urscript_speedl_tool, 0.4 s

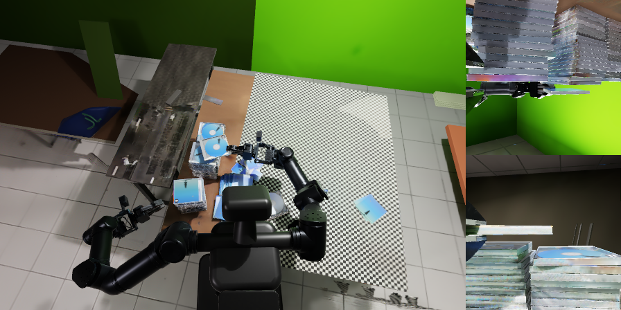R -29 1141 678, -99 1 15, 1 100 0, 10. L -355 1181 399, 86 0 52, 0 -100 0, 24. Camera 1365, -1 87 49, 100 1 0

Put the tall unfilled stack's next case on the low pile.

speedl(in_tool([0.000, -0.019, 0.000, -0.01, 0.01, 0.01]), a=5) # right
rq_move(255) # right
speedl(in_tool([0.000, 0.000, 0.000, 0.00, 0.00, 0.00]), a=5) # left
rq_move(194) # left
